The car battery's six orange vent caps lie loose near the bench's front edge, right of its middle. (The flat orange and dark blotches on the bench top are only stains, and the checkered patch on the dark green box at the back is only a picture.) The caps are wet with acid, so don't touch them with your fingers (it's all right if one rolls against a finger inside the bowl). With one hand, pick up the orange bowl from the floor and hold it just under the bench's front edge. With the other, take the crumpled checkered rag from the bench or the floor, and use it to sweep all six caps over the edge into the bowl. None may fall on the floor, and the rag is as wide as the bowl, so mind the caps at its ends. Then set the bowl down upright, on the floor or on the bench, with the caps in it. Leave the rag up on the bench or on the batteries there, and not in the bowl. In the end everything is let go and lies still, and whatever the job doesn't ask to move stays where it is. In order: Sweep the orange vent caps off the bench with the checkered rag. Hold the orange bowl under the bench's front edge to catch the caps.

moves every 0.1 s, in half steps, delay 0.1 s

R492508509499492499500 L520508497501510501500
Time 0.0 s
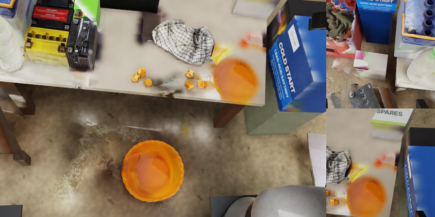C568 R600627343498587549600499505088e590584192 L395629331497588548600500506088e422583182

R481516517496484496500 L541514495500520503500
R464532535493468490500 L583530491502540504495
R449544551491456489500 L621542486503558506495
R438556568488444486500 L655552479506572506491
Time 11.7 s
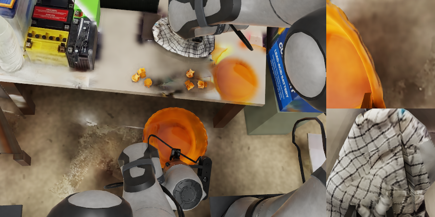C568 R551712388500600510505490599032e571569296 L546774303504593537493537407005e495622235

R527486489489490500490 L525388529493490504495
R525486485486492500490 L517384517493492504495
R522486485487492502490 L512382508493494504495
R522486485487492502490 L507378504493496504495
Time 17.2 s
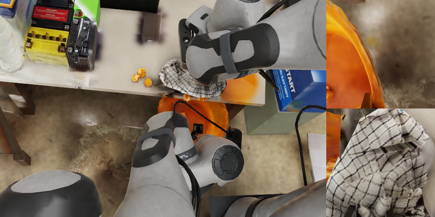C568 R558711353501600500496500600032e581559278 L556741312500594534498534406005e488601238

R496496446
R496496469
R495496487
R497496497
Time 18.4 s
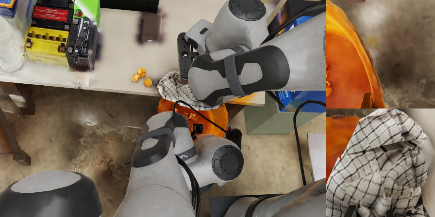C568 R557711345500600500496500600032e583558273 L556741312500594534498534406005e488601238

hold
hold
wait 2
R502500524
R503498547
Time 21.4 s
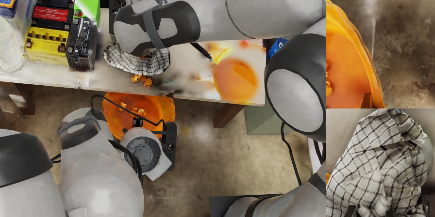C568 R516710368501600500496500600032e564569291 L515740314501594534498534406005e479586244

R501504404 L503504500
R501506404 L503502503
R501506409 L502502504
R502506416 L500502503
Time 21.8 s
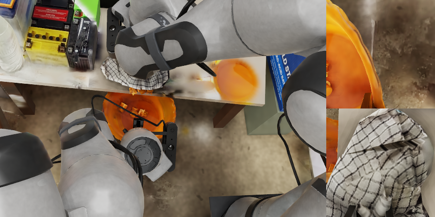C568 R516710356501600500496500600032e566565285 L515740314501594533498533406005e479586244

R503506439 L500504503
R503504462 L497504503
R502502477 L497504503
R501502484 L497504503
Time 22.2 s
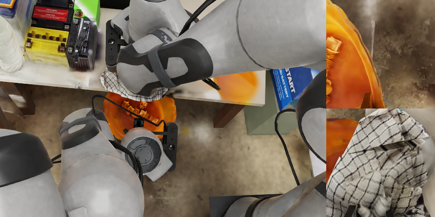C568 R516710349501600499496501600032e567564282 L515740314501594533498534406005e479586244

R501504487 L499504501
R500504489 L499504501
R501502493
hold
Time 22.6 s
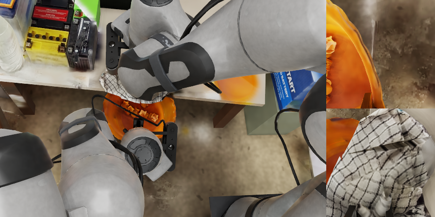C568 R516711348500600500496500600032e568563281 L515740314501594534498534406005e479586244

hold
hold
hold
hold
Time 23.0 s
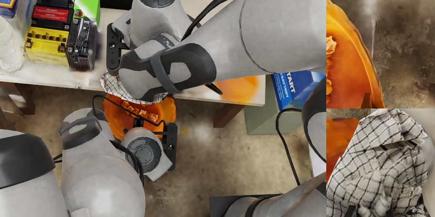C568 R516711347500600500497500600032e568563281 L515741314501594534498534406005e480587244

hold
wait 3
R505500518
R511500538
R517500560
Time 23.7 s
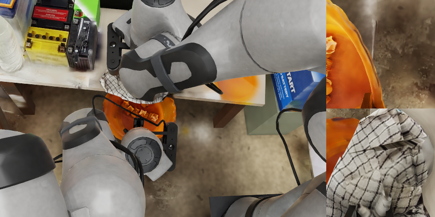C568 R516711347500600500497500600032e568563281 L515741314501594534498534406005e480587244

R520502577
R520506586 L498518496
R522510587 L500540492501502501495
R520512586494498497490 L501580484501504501495
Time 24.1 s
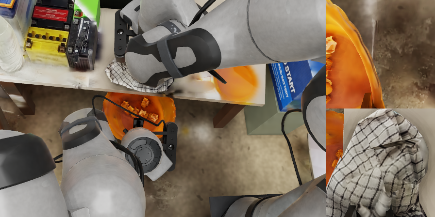C568 R519709356499600502498498600032e569563283 L515741314501594534498534406005e480587244

R519512587494496497490 L504614482501508499495
R515512577494496497490 L507640481503510497495
R510514568494498497490 L505656486501510496495
R504514545494498497490 L507662487501510496495
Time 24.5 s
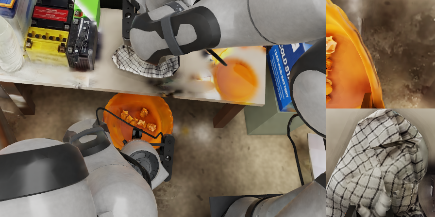C568 R524709368499600503497497600032e569566289 L514755309500594533495533406005e487598245

R499514527494498497490 L510664487501512496495
R496512513494498497490 L511658486501512496495
R496510507493498499490 L512654484500512494495
R496508507493498499490 L512630487501508493495
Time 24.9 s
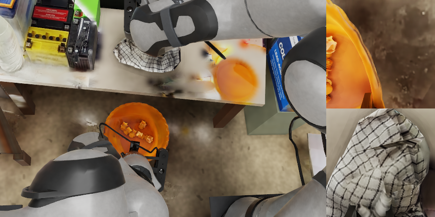C568 R524709372500600502498498600032e568568291 L514774307500594534490533406005e494615247

R496508507496498499490 L513608493501506493495
R496508507 L513580498501504493495
R496508504 L513562501500502494495
R497506500 L510550501500500494495
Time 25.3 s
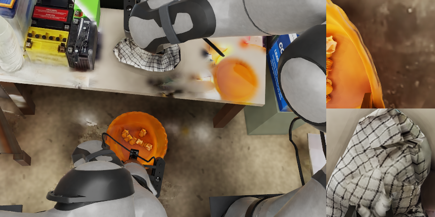C568 R524710373500600501497499600032e567568292 L514792305502594534486534407005e497633247

R496502499 L507544501498500493495
L503534500
L500522497
L500514497
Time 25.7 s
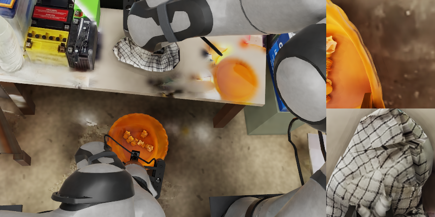C568 R524710373500600500497500600032e567569293 L515797305502594534486534407005e497638247

L500510497
L500508497
L497508497
L497508497
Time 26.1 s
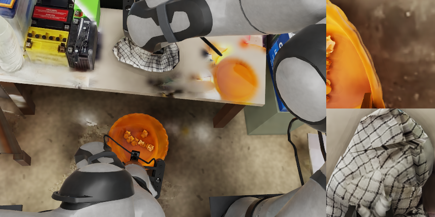C568 R524711373500600500497500600032e567569293 L516798305503594534486534407005e497639247

L497506497
L496504499
hold
hold
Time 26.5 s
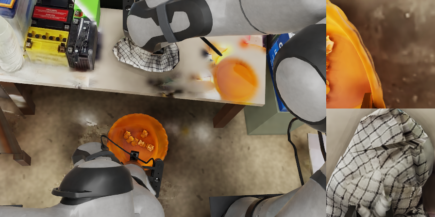C568 R524711373500600500497500600032e567569293 L516799305505594534488534407005e497640249

hold
hold
hold
hold
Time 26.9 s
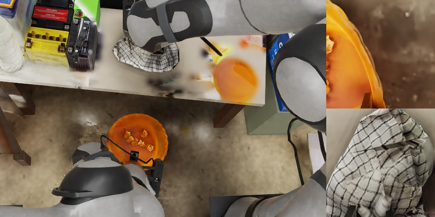C568 R524711373500600500497500600031e567569293 L515799305505594534487534407005e497640249

hold
hold
hold
R500500500500500500539 L500500500501500501540
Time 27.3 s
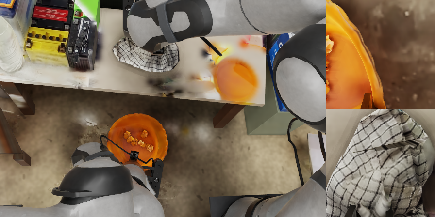C568 R524711373500600500497500600031e567569293 L515799305505594534487534407005e497640249

R500500500500500500539 L500500500501500501540
R501500499500500500538 L500500500501500501539
R501500499500500500530 L503498500500500500530
R501500499500500500521 L503496500500500500521
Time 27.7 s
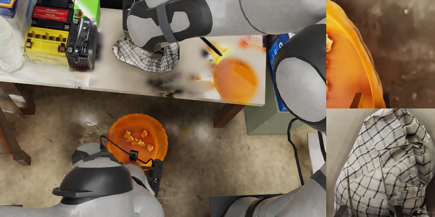C568 R524711373500600500497500600054e567569293 L515799305505594534487534407028e497640249

R501500499500500500512 L503496500500500500512
L503496500
L501496499
hold
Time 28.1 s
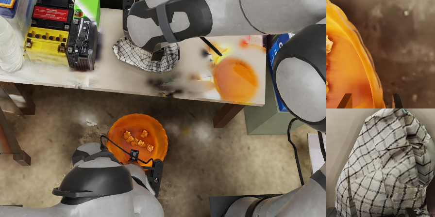C568 R524711373500600500497500600071e567569293 L515799305505594534487534407045e497640249

hold
hold
hold
hold
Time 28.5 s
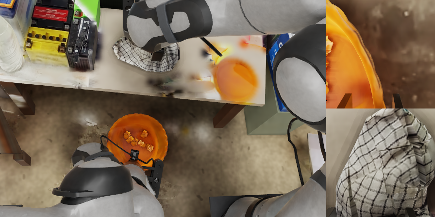C568 R524711373500600500497500600071e567569293 L515799305505594534487534407045e497640249

hold
R500480500 L497474492
R500460500 L497450483
R500428500 L492416476
R503400497 L489388471499498501500
R506382494 L488356483492498503500
R507372493 L486336498485498505500
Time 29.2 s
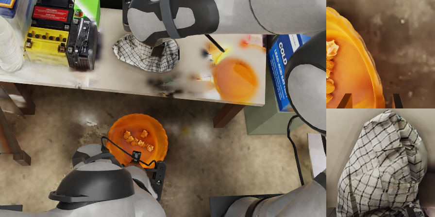C568 R523703374499600502497498600071e569566289 L517791302506594533487534407045e496631247

R508374494 L483330512480498506500
R508382494 L482330519476500508500
R510406496 L481360517478500506500
R510428498 L480392509480500503500
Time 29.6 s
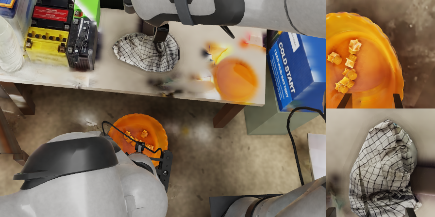C568 R523687373498600501497498600071e574561281 L518773303504596528487529405045e493612252

R511458500497500494500 L483434495487502502500
R510478501497500494500 L486468486492502500500
R510490501496500493500 L488488483494502500500
R511494503496500493500 L493498485
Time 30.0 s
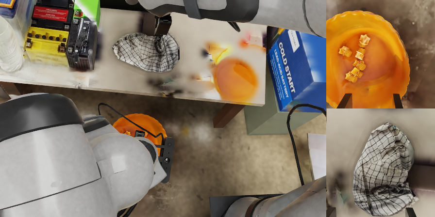C568 R523679372497600502497498600071e576560277 L516759306503597522488522403045e485597258

R510494504497500494500 L496498493
R509494505497500494500 L499494499
R507494507 L499494501
R503496506 L500494503
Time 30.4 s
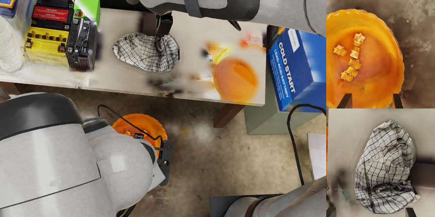C568 R523678372498600500497499600071e577560277 L515760304502598521487521403045e485597259

R500500506 L500494500
R497504503 L501496499
R499506501 L501498496
R499504501 L501500496
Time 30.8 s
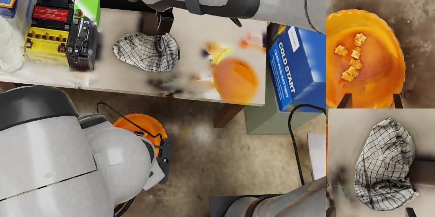C568 R524678373500600500496500600071e576560278 L515759305503598520487521403045e484596260

hold
hold
hold
hold
